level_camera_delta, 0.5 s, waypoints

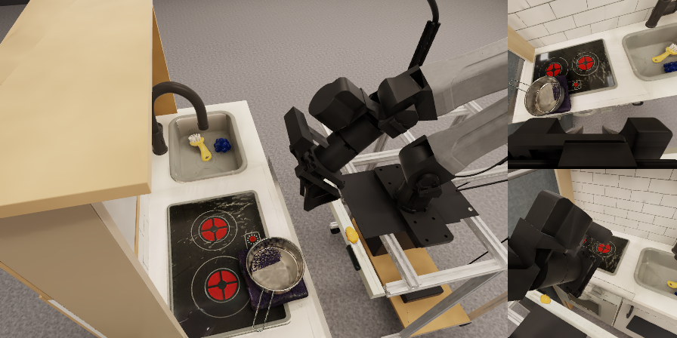R 106 496 360, -61 78 -14, -5 14 99, 38. Camera 612, 0 75 66, 100 0 0

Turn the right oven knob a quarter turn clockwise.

R486540527488482528499
